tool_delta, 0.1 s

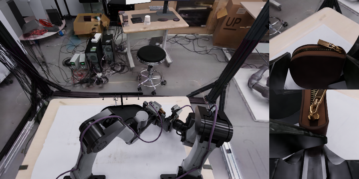R 150 778 405, -76 21 62, 65 27 71, 20. L 133 722 441, 67 11 74, 74 1 -67, 86. Camera 809, -1 76 65, 100 1 0

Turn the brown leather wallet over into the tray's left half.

R499499500500500503480 L510501479500502499501
